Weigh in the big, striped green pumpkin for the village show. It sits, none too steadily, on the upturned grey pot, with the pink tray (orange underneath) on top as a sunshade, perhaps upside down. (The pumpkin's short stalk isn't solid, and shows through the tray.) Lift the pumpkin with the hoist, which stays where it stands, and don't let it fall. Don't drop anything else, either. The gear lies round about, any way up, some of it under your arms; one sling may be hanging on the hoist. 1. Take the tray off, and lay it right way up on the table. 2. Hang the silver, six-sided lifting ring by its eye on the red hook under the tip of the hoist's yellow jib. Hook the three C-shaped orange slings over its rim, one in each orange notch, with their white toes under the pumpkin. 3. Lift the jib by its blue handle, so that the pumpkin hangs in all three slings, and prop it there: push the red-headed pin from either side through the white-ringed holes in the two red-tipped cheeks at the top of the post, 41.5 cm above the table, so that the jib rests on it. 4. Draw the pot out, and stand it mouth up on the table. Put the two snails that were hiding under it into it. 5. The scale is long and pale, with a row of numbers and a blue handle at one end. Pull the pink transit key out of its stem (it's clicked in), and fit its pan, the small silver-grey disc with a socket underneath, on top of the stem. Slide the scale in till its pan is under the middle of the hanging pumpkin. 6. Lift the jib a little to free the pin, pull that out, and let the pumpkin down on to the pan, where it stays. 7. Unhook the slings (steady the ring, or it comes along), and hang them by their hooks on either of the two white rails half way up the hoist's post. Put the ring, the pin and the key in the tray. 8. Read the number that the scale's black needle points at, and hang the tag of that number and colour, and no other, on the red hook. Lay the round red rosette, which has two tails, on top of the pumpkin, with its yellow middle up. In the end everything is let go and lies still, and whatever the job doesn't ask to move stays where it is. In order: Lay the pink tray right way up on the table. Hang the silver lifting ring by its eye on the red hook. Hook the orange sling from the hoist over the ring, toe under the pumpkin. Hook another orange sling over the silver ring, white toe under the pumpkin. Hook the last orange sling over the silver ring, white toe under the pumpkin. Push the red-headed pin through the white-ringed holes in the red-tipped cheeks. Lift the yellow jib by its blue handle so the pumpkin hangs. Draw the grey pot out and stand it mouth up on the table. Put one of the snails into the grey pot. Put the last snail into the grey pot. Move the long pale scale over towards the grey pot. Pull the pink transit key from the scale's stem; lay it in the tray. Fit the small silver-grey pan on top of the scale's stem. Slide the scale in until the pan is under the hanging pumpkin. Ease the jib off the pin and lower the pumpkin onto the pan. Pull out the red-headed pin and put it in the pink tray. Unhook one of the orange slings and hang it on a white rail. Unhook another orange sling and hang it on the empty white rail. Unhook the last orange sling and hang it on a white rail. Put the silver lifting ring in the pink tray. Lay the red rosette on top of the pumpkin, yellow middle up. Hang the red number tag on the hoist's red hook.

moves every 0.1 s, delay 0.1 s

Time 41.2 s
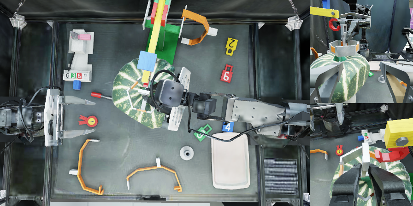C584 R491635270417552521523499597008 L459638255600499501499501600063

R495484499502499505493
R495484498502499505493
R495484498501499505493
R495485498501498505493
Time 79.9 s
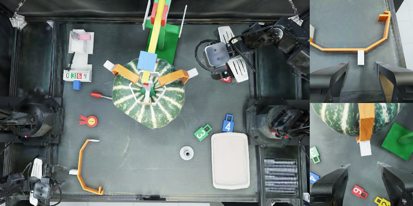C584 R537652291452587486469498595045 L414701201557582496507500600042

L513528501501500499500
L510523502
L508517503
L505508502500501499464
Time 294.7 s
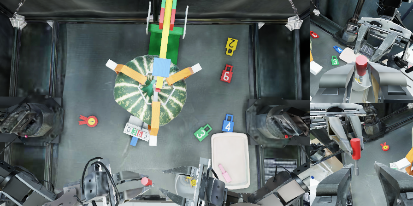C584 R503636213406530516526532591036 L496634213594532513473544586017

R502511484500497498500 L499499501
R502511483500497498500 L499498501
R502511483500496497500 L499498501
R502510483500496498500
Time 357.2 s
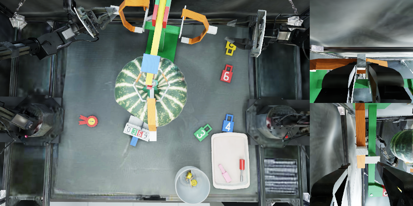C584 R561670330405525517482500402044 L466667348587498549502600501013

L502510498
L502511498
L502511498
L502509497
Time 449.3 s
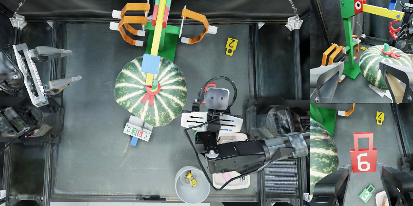C584 R536649266516571569599488490041 L449627289590525535464500593062

R436455466533496505490 L503506505
R431463478536500506490 L502505505
R428470489539504506490 L502506505
R437481509537507503490 L503506504
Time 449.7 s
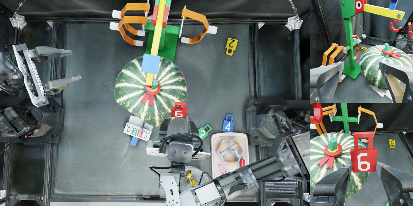C584 R512636256510537592600496491041 L449628289590525535464500593062

R449488523534509502490 L503506505
R473488533523507502490 L503505504
R492485533513505503490 L503506504
R499490519505502502490 L503505504
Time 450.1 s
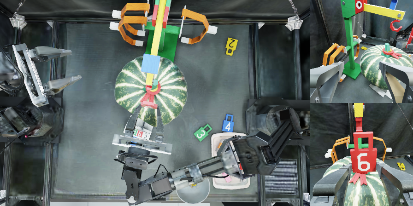C584 R496635262517505598599500483041 L448628290590525536463500593062

R498501506503500500490 L503506504
R498501500 L503505504
R499499498 L503505504
R501495498 L503505504
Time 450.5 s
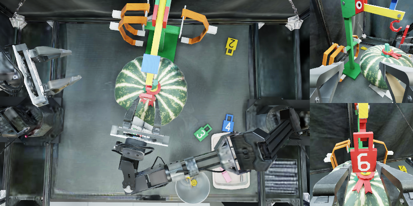C584 R494636268519501598598500481041 L448628289590525535463500593062

R502494498 L503506504
R501493497 L503505504
R501493498 L503506504
R501493498 L503506504
R502493498 L503506504
R502493498 L503506504
R502493498 L503505504
R502493499 L502504503
R502494499 L503503503
R502493499 L503504503
R501493498 L503504503
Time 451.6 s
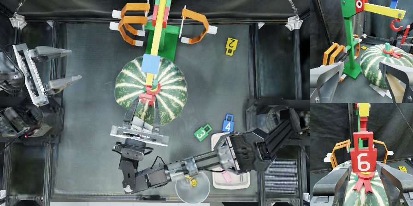C584 R494636268519500598598500481041 L448628290590525536463499593062

R501493498 L502504503
R502493498 L503504502
R501494498 L503504502
R501493498 L502504502
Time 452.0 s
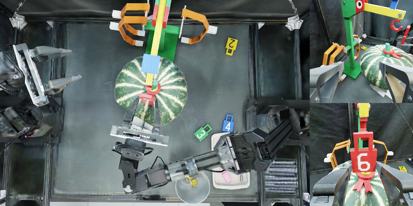C584 R494636268519500598598500481041 L448628290590525536463500593062

R502493499 L503504502
R501493498 L503504502
R501493498 L503504502
R501494498 L503504502
R502493499 L503503502
R502493498 L503504502
R502493499 L503504502
R501494498 L502504502
R502494499 L503504502
R502493499 L503504502
R502494499 L502504502
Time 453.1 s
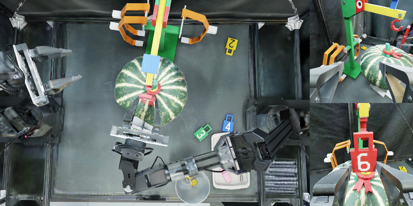C584 R494636267519500598598500481041 L449628290590525536463500593062

R502493499 L502504502
R503490504499499503490 L502504502
R505486509499499504490 L503504502
R505489508499499504490 L503503502
R504495504499500502490 L502502502
R502500502500500500490 L502502502
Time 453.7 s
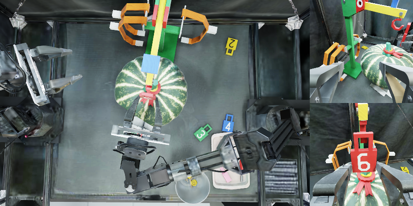C584 R495635268517500598598502483041 L449628290590526536463499593062

R501499502 L502502501
R501497502 L502502501
R501497502 L502502501
R502497502 L502501501
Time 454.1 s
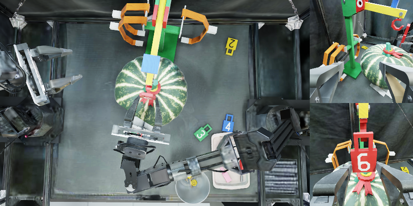C584 R495636268517500599599501483041 L449628290590526536463500593062

R502496502 L502502501
R502496502 L502501501
R502496502 L502502501
R502496502 L502502502
R502496502 L502502501
R502495502 L502502501
R501495502 L502502501
R501495502 L502502501
R501495502 L502502501
R502495502 L502502501
R502496501 L502502501
R501496501 L502502501
R501496501
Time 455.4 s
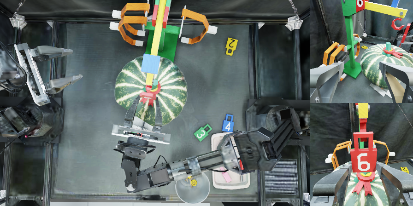C584 R495636268517500599599501483041 L449629290590526536463500593062

R501497501
R501497501
R501496501
R501497501
R501497501
R501497501
R501497501
R501497501
R501498501
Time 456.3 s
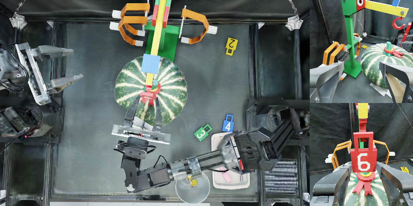C584 R495636269517500599599501483041 L449629291589527536463500593062

R501497501
R501497501
R501498500
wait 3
R501498504
R501498508
R502499511
R503500512
R502501512
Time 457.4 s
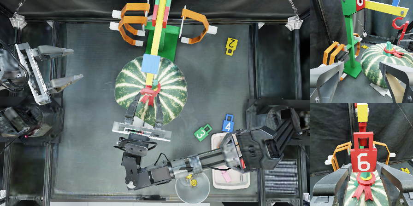C584 R495635271517500598598502483041 L449629291589527536463500593062

R502501511
R502501512
R502502513
R502502513
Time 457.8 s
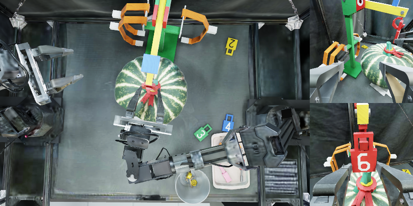C584 R496635275517500598598502483041 L449629291589527536463500593062

R502502513
R501507508499500499490
R500511503
R499513500500500498490
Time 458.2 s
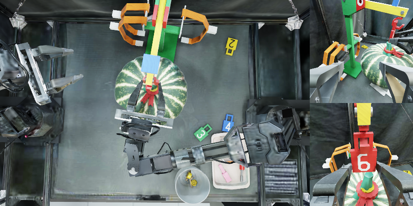C584 R497635279517500598598502483041 L449629291589527536463500593062

R498514499
R498515498
R498516498
R497513494
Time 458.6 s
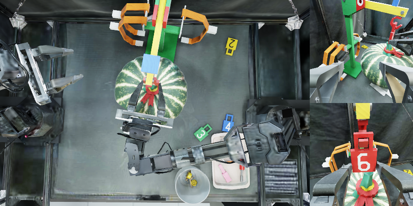C584 R497637279517500598598502483041 L449629291589527536463500593062

R496510492
R496509491
R496508490
R496507489
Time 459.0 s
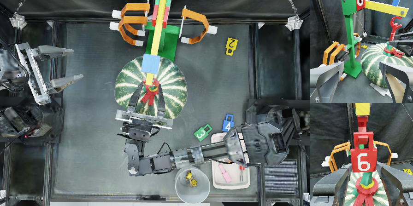C584 R497638278518501598598502482041 L449629291589527536463500593062

R497504492499499500490
R498502496
R499501498
R499502498
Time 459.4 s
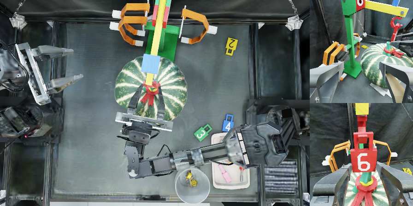C584 R497638277518501598598502482041 L449629291589527536463500593062

R499501498
R499501498
R499501497
R499501497
R499501498
R499501498
R499501497
R499501497
R499501497
R499501498
R499501498
R499501498500500500522
R499501497500500500522
R499501498500500500515
R499502498
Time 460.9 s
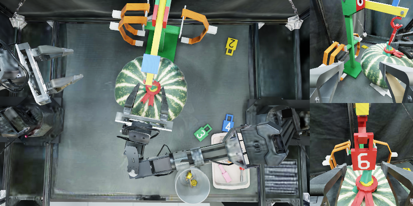C584 R496638277517501598598502483060 L449629291589527536463500593062

R499502498
R499502498
R499502498
R496506485
R493510473500499498500
R491511465501499497500
